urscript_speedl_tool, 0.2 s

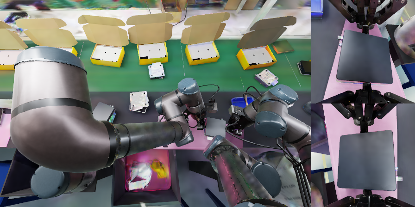R 380 690 140, -19 96 -21, 25 25 94, 0. L 258 700 160, 43 84 -34, -24 -26 -94, 0. Camera 750, 0 92 39, 100 0 0

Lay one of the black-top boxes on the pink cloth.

speedl(in_tool([-0.021, 0.004, 0.019, 0.00, 0.00, 0.00]), a=5) # right
rq_move(255) # right
speedl(in_tool([0.003, -0.005, 0.027, 0.00, 0.00, 0.00]), a=5) # left
rq_move(255) # left
